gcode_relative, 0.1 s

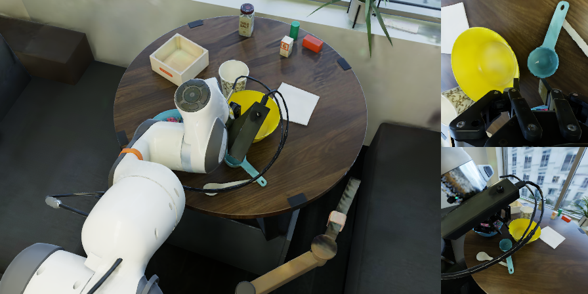R 515 -25 120, 42 -7 -90, -89 15 -43, 34. Camera -111 -260 1074, 51 21 -83, 38 -92 0

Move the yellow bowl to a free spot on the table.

G91 G1 X3.0 Y-6.1 Z-0.8 A-0.2 B0.0 C3.8 S34.3
